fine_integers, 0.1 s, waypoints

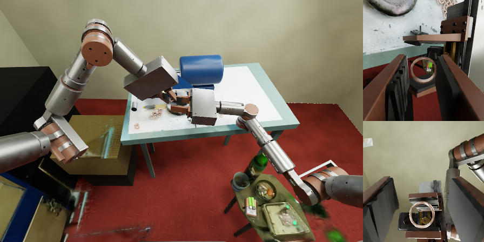R 608 23 153, 4 100 9, -100 4 -1, 40. L 606 39 184, 18 -52 -84, -3 -85 52, 21. Base. Head 0 49. Camera 152 -2 589, 65 0 -76, 0 -100 0
60801,2280,15327,-11206,11567,12176,4016,60644,3860,18375,25842,248,2397,2088,0,0,0,0,8486

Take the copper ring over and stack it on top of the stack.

60643,2206,15560,-11204,11563,12176,3965,60652,3846,18396,25901,245,2419,0,0,1,10,-1,8463
